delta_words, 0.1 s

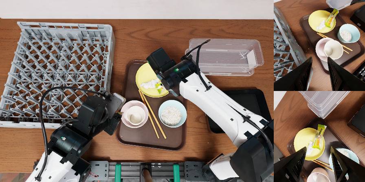R 141 647 280, 22 89 40, 66 16 -73, 62. L -76 643 147, 41 77 49, 81 -7 -58, 37. Camera 791, 0 94 34, 100 1 0

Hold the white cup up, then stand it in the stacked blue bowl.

R left 8 up 4 away 9 tipaway 2 cw 6 tipright 2 open 1 L right 0 close 1
